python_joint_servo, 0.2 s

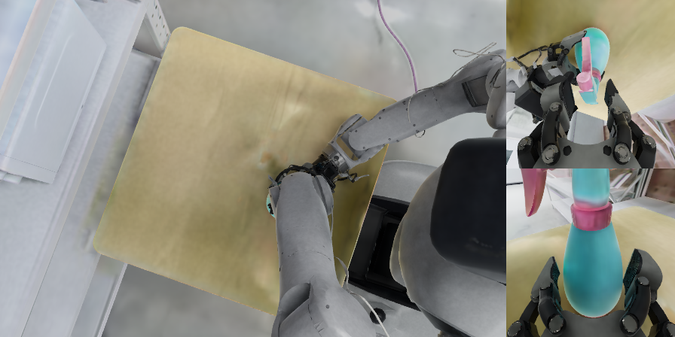R joints -87 -62 47 -84 -82 -17 -28, 324 16 74, 52 85 -2, 85 -52 0, 92. L joints -43 -94 50 -106 128 -11 32, 312 17 176, 0 -3 -100, 82 57 -2, 39. Camera 382 109 1452, 2 -11 -99, -95 -31 1
right.servo_j([-1.516, -1.077, 0.828, -1.466, -1.426, -0.299, -0.484])
right.gripper.move(0.092)
left.servo_j([-0.755, -1.641, 0.878, -1.850, 2.236, -0.185, 0.561])
left.gripper.move(0.039)

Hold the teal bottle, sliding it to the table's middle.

right.servo_j([-1.532, -1.053, 0.836, -1.483, -1.421, -0.300, -0.492])
right.gripper.move(0.101)
left.servo_j([-0.787, -1.624, 0.866, -1.866, 2.228, -0.182, 0.582])
left.gripper.move(0.041)
